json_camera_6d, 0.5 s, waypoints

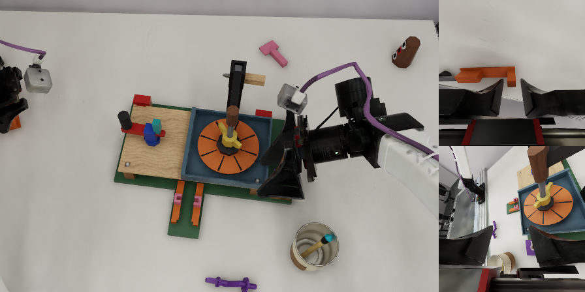R 79 47 789, -95 18 27, 14 -53 84, 89. L -444 -57 931, 20 35 91, 35 84 -40, 43. Camera 863, 4 -44 -90
{"right": {"position": [0.079, 0.047, 0.789], "rotation": [-0.291, -0.831, -0.474, 0.145, -0.528, 0.837], "gripper": 0.089}, "left": {"position": [-0.444, -0.057, 0.931], "rotation": [0.914, -0.403, -0.045, 0.352, 0.844, -0.404], "gripper": 0.043}}

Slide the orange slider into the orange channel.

{"right": {"position": [0.079, 0.047, 0.789], "rotation": [-0.291, -0.831, -0.474, 0.145, -0.528, 0.837], "gripper": 0.091}, "left": {"position": [-0.440, -0.053, 0.941], "rotation": [0.915, -0.402, -0.043, 0.353, 0.846, -0.401], "gripper": 0.042}}
